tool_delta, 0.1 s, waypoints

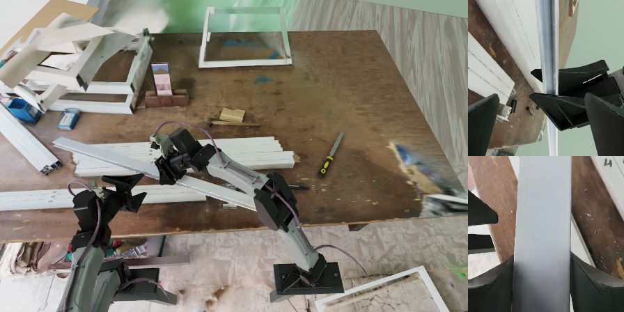R -240 832 431, -81 59 5, 31 35 88, 43. L -311 808 388, 27 34 90, 10 -94 33, 86. Camera 978, 1 85 53, 100 -1 0

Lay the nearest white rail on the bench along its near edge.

R511492494503503498457 L499496503502499500499
